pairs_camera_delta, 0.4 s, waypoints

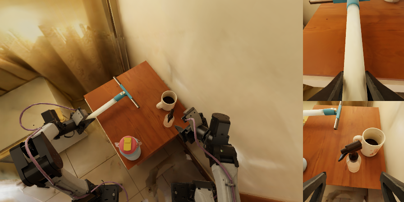R 138 90 746, -51 -32 80, 77 -58 26, 73. L -318 87 911, 67 -30 68, 62 73 -29, 27. Camera 927, 2 -39 -92

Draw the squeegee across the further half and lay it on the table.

R: position x=+0 y=+0 z=+0 rotation rx=+0.0 ry=+0.0 rz=-0.1 grip=+1 | L: position x=-7 y=+16 z=+28 rotation rx=-0.8 ry=-3.2 rz=-0.2 grip=-27
